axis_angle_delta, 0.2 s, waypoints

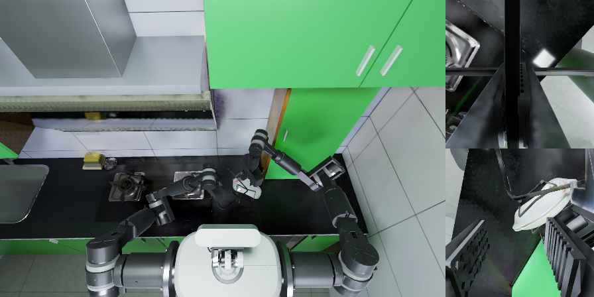R 435 -120 343, 1 1 -100, 91 42 1, 40. L 389 73 267, -1 0 -100, -80 -60 1, 5. Camera -94 2 1419, 56 1 -83, 0 -100 -2

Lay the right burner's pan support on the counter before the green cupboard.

right position: 0.0 0.0 0.0; gripper: 4.0
left position: -3.0 -3.6 1.3; rotation: 0.04 -0.04 -1.00 12.7; gripper: 0.0
